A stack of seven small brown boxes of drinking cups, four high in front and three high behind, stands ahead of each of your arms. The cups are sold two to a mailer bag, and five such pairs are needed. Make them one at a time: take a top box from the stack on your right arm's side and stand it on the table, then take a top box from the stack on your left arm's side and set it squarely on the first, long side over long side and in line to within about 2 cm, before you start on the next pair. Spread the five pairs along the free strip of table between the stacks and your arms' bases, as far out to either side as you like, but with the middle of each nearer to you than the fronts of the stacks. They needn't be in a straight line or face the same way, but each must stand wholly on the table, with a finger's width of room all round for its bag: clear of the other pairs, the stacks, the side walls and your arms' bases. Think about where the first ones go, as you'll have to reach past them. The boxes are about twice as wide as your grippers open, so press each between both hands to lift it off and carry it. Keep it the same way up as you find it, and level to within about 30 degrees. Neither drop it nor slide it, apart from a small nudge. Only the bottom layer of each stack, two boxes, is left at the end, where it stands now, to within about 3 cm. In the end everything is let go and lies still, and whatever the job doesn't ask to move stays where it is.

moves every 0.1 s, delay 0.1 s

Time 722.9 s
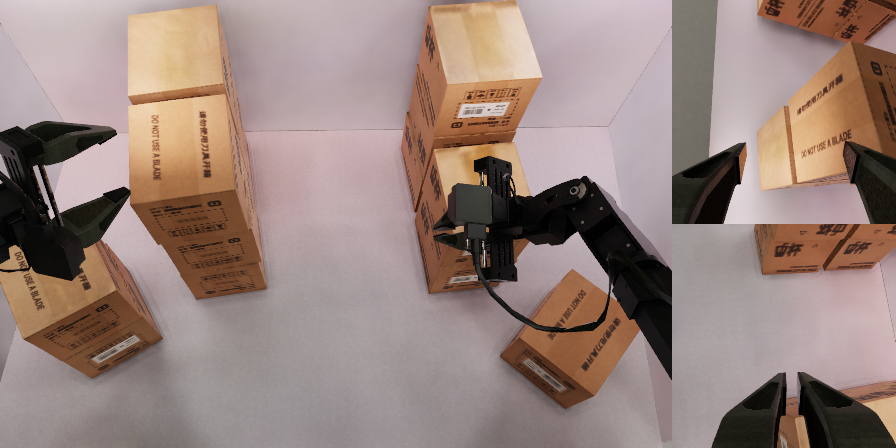C564 R526674334437575519499475597007 L435637335559538571500588453069

R430488534503492504500 L464540520490489499500
R429490533503492504500 L470548520489490498500
R430491531504493505500 L479554520489492498500
R431492529504494505500 L487556518489493498500
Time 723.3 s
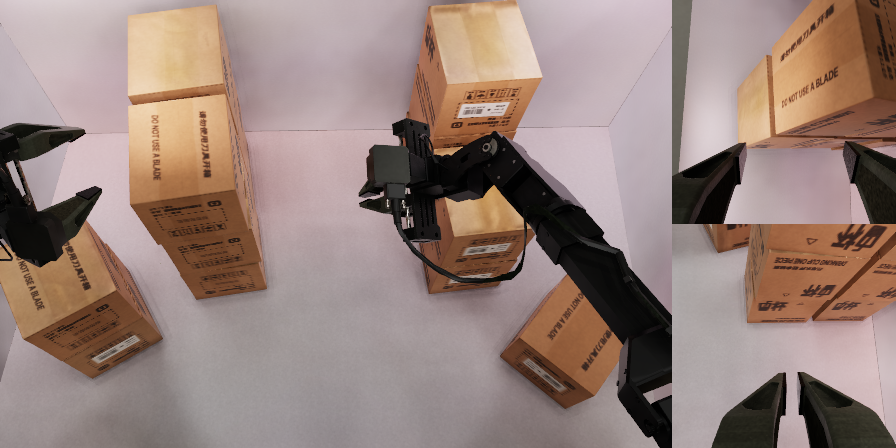C564 R501671344431571515491472596007 L425648340551544574504584446069

R438494525504495505500 L494553516490494498500
R444494522504496504500 L499551514491495498500
R456495518504497504500 L502544511492496498500
R464496515503497503500 L503539509492497498500
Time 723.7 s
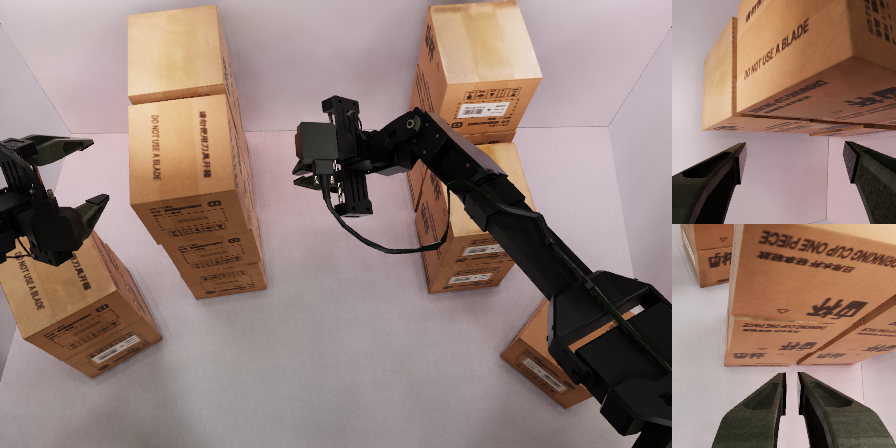C564 R483670350428568513488469594007 L423659345547548574508581442069

R474496511503498502500 L502531506493498498500
R482496508 L503526504495499498500
R490495505 L501521502495499498500
R495495503 L501517501496499498500
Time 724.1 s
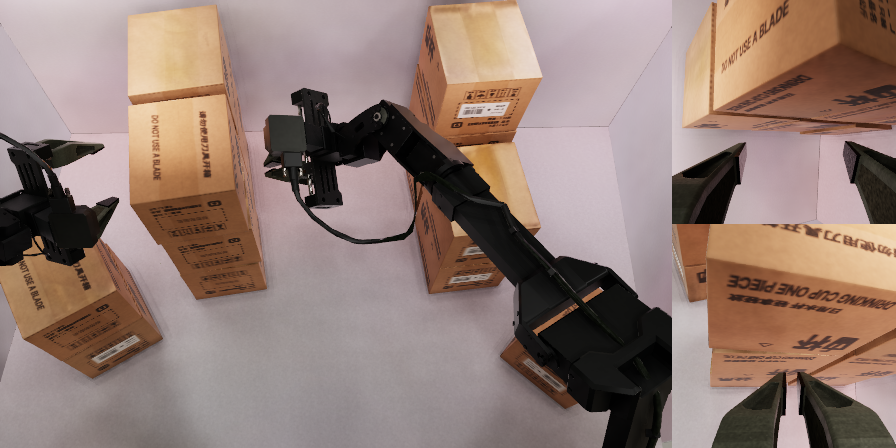C564 R475670353426566512486467594006 L424664347545550574508580440069

R498496503 L501516501496499498500
R498496502 L501516501496499498500
R498495502 L501516500495500498500
R498495502 L501516499495500498500
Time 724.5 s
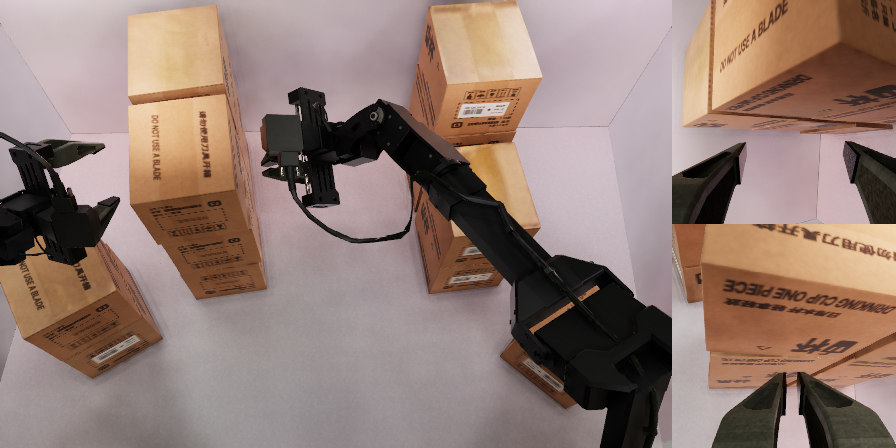C564 R474670354426566513486467593006 L424666347545551573509579440069

R499497501 L501511500497500499500
R499498500 L501508500
L500503500
hold
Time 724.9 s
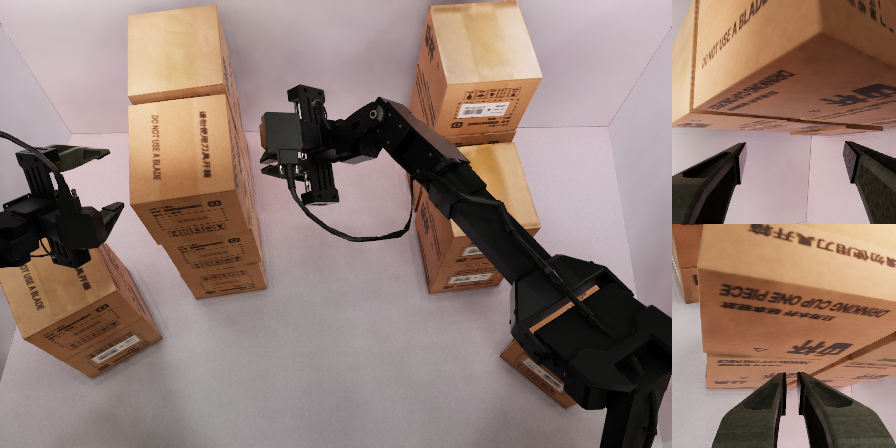C564 R474669354426566513486466593006 L424668347546552572510578438069

hold
hold
R491501499 L508499501
R482503499500499501500 L516497502
R477503498 L523495503
